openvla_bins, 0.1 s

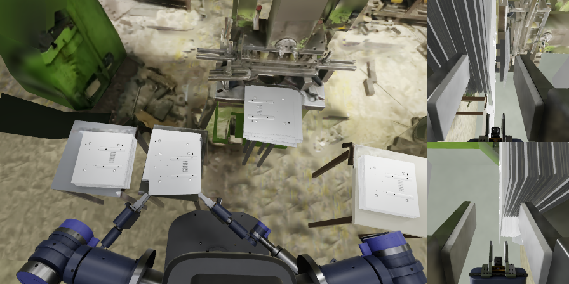R -59 261 1226, -75 -61 23, -2 37 93, 30. L -322 263 1223, 61 -73 30, 2 -36 -93, 30. Camera 1347, 2 -36 -93

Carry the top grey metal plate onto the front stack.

127 127 128 128 128 128 87 128 127 128 128 128 128 87
